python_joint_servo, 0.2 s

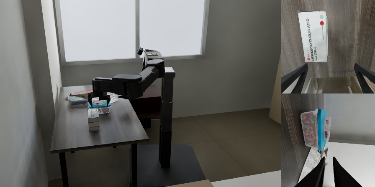R joints -10 36 77 -129 69 10 67, 378 -59 103, 97 24 -8, 7 6 100, 17. L joints 84 -66 -89 97 81 -50 -74, 491 316 175, 2 -16 -99, -99 -15 0, 93. Torso joints 100. Base. Camera 289 1880 829, -4 -94 -34, -100 4 0
right.servo_j([-0.166, 0.623, 1.336, -2.250, 1.209, 0.168, 1.164])
right.gripper.move(0.017)
left.servo_j([1.465, -1.160, -1.561, 1.698, 1.420, -0.880, -1.284])
left.gripper.move(0.093)
torso.move(0.100)
base.move(0.000, 0.000, 0.000)

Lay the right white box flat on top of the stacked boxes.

left.servo_j([1.471, -1.177, -1.561, 1.710, 1.424, -0.882, -1.287])
left.gripper.move(0.094)
